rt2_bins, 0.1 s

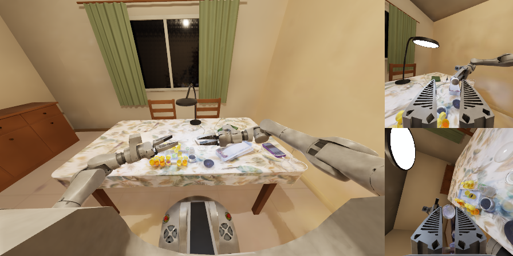R 302 -25 198, 12 98 -18, 22 -21 -95, 40. L 265 132 237, 49 -87 2, -87 -48 10, 79. Base. Camera -235 24 594, 87 -1 -49, -2 -100 -2

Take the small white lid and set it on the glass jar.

0 125 128 129 139 137 126 179 126 120 128 125 125 124 97 128 128 128
